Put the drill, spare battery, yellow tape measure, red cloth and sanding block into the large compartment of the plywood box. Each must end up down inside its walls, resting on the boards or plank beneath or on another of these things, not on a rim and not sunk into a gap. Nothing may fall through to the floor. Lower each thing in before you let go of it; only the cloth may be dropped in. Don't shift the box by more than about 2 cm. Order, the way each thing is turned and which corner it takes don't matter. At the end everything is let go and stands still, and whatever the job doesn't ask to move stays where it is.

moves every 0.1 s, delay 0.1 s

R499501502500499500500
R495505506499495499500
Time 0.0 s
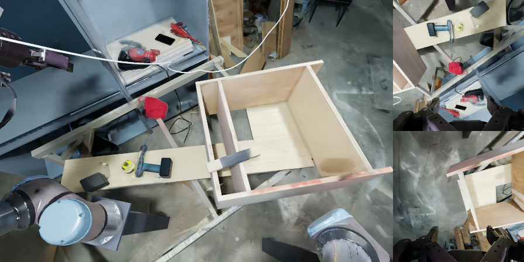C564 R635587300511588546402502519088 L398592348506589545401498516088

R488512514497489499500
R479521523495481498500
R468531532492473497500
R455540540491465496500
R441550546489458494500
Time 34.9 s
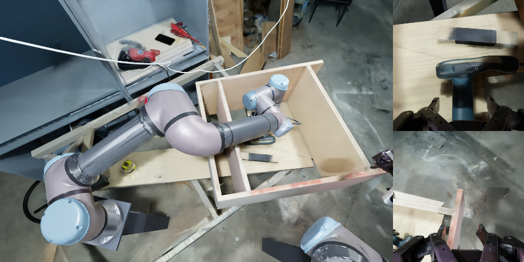C564 R629657282522596515532507406064 L572733364501598480400502502088

L476400500503493491500
L467388496503492490500
L456378491503491489500
L462405492502493491500
L453402487503493491500
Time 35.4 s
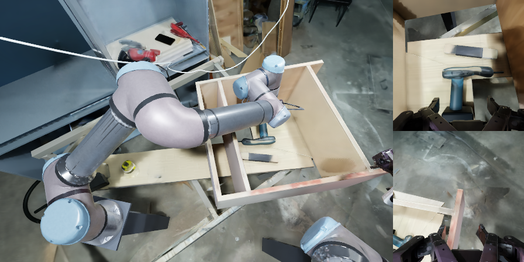C564 R629657282522596515532507406064 L563702363512598483401511495088

L443400481503492490500
L429393474503491489500
L440415477502493491500
L430416471502492490500
L420420465503492489500
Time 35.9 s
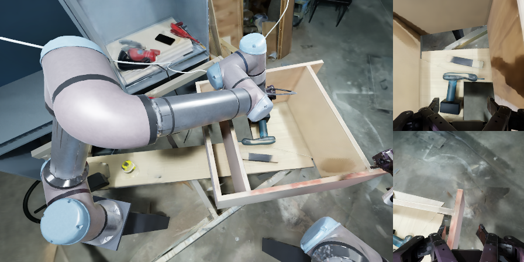C564 R629657282522596515532507406064 L547674357523597487403521487088

L407420457503491488500
L424438465502493490500
L418444460502493490500
L414452456502493489500
L406457451502492489500
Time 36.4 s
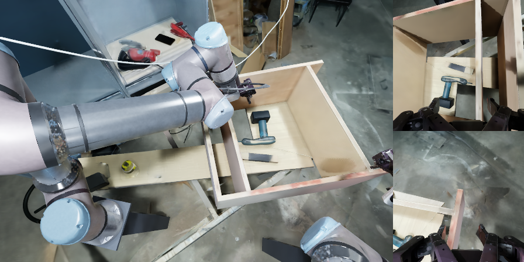C564 R629657282522596515532507406064 L522653346534594491407532480088

L402464447503492488500
L403474446502492489500
L410483449502493489500
L419491453502494490500
L432497460502495492500
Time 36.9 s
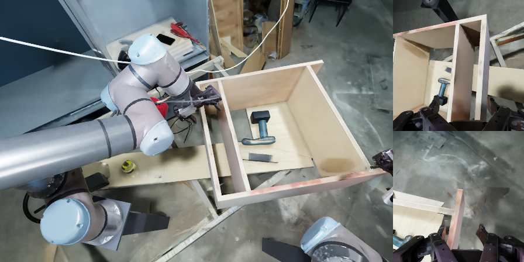C564 R629657282522596515532507406064 L494643331545589497413543474088

L445501467501496493500
L460503476501497495500
L475503485500498497500
L485502491
L492501496
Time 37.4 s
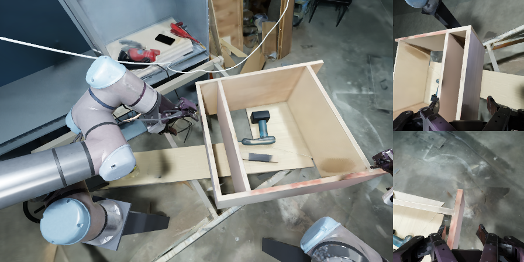C564 R629657282522596515532507406064 L481643323550586499417548472088

L496501498
L498500499
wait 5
L498502503500499500500
L492508510500496501500
L482517521499492502500
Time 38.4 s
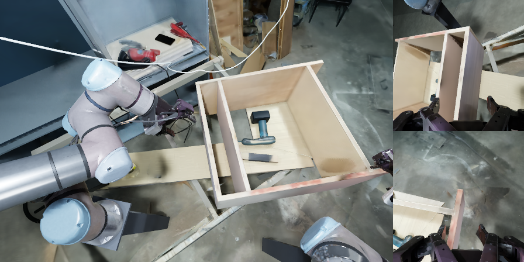C564 R629657282522596515532507406064 L480644323551586499417548471088

L468529535498488503500
L452541548497482505500
L434553558495477506500
L415564563494473506500
L429552549495478505500
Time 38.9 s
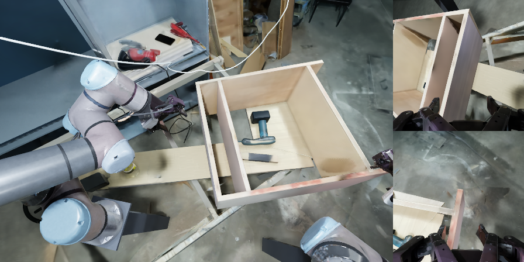C564 R629657282522596515532507406064 L467655336546588505422544456088

L415559548494475505500
L399565544492471505500
L416553533494477504500
L397562529492472505500
L381569519491468505500
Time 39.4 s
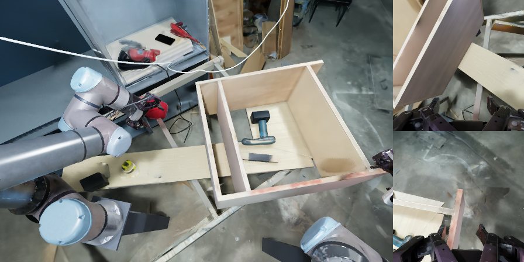C564 R629657282522596515532507406064 L440672350540591511435536434088

L402556512492474504500
L386564502491470503500
L375568487490466503500
L399555486492473502500
L388560471490469501500
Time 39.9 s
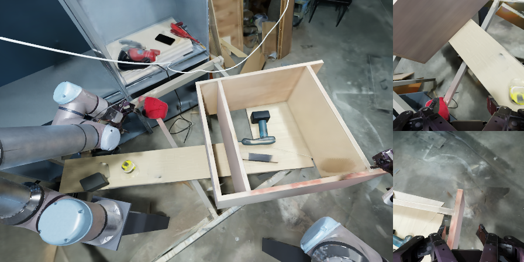C564 R629657282522596515532507406064 L406691352532594513458527413088

L384563455489466501500
L408550460491473500500
L405554446490470500500
L408555432490468499500
L429543443492475499500
